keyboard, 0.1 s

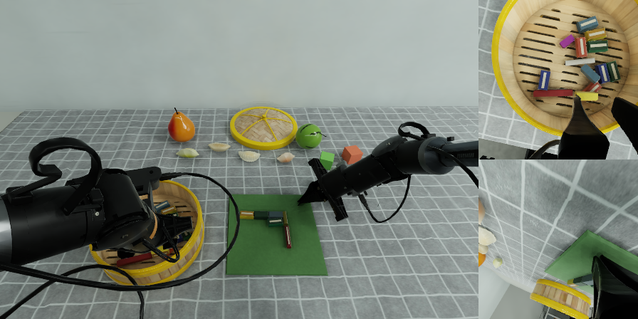R 153 488 379, -60 79 9, 31 34 -89, 0. L -150 420 239, -8 94 33, 97 0 24, 40. Camera 507, 0 68 73, 100 0 0

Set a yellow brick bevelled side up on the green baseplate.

L> f5 w1
